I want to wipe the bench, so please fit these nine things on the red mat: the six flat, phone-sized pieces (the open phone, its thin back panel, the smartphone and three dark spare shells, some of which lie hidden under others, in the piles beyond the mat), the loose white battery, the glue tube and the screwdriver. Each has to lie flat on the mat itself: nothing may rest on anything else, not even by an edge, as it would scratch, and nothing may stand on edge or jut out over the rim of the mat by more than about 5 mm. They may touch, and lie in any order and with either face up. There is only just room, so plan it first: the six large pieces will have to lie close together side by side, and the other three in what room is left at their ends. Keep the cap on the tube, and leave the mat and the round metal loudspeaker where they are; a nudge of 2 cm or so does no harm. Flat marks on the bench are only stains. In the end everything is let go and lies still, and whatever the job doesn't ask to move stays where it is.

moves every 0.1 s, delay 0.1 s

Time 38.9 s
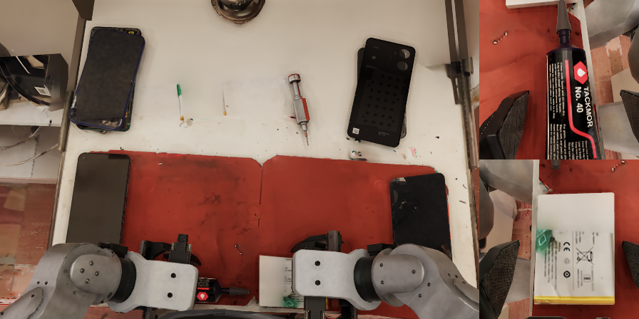C573 R509671258434575500506505600081e569624229 L479671257563577489487497401076e419636229

R500483515500508499493 L500471508501499499500
R500485522499513498486 L494476518501492499500
R500489525498516498486 L488486526500485499500
R501493527497518497486 L483493534501480498500
R502495528497519496486 L482495537501479498500
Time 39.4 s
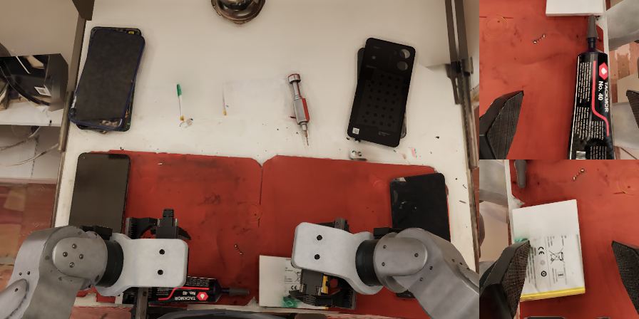C573 R509665267437577510524507597060e567625234 L476664266564577500502498400081e420636233

R504496529497520495490 L482495538502479498500
R505496528496520495495 L482496537502479499500
R506496529496520495500 L481496538502478499500
R506496529497520496500 L481496538502478499500
R506497529497520496500e484503522 L480496538502478498500
